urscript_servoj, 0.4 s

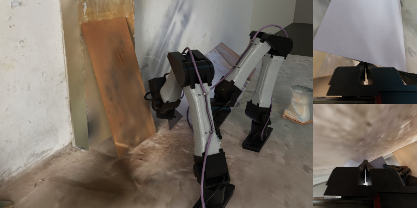R joints 55 79 28 -26 25 -74, 202 -116 21, 46 -7 -88, 72 61 33, 0. L joints -37 115 62 21 34 19, 348 -134 62, 23 -87 -44, -97 -26 2, 0. Camera -260 922 631, 50 -78 -39, -84 -54 -1
servoj([0.9650, 1.3779, 0.4874, -0.4559, 0.4330, -1.2910]) # right
rq_move(255) # right
servoj([-0.6388, 2.0153, 1.0863, 0.3612, 0.6017, 0.3240]) # left
rq_move(255) # left

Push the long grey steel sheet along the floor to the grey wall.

servoj([0.8669, 1.3527, 0.4410, -0.5229, 0.5219, -1.3266]) # right
servoj([-0.6575, 2.0582, 1.1811, 0.4327, 0.5182, 0.2943]) # left
